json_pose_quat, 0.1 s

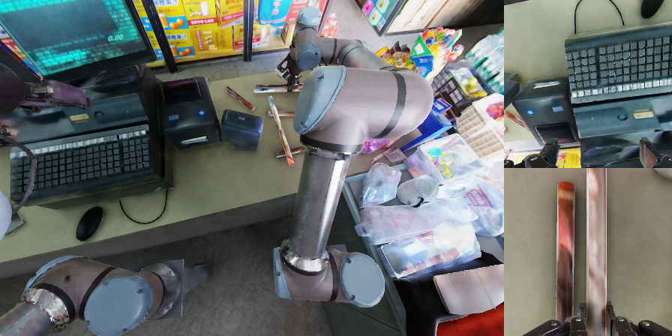R 763 -261 42, 0 0 -100, -100 0 0, 22. L 377 332 421, 48 -1 -88, 1 100 -1, 87. Camera 77 2 761, 38 -7 -92, -9 -100 4
{"right": {"position": [0.763, -0.261, 0.042], "rotation": [0.003, -0.708, 0.706, 0.001], "gripper": 0.022}, "left": {"position": [0.377, 0.332, 0.421], "rotation": [0.248, 0.004, 0.969, -0.007], "gripper": 0.087}}

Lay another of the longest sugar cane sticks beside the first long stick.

{"right": {"position": [0.764, -0.262, 0.037], "gripper": 0.000}}
